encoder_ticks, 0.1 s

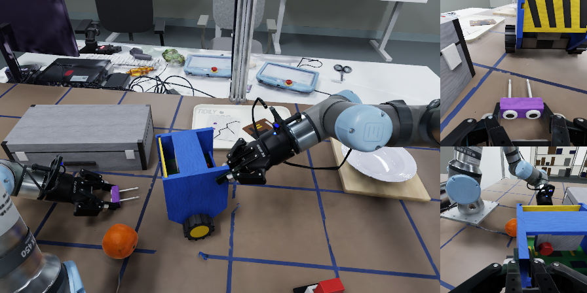R joints 96 -75 114 -103 -31 -119, 406 35 180, -31 83 -46, 94 35 -1, 13. L joints -47 -112 -137 -52 38 128, 454 325 13, 30 -78 -54, -93 -36 0, 60. Camera -30 24 642, 76 3 -65, 7 -100 4
3141,1190,3341,871,1699,691,13,1509,776,494,1460,2484,3505,60

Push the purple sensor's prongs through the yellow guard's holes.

3141,1190,3341,871,1699,691,0,1509,804,499,1427,2484,3505,20
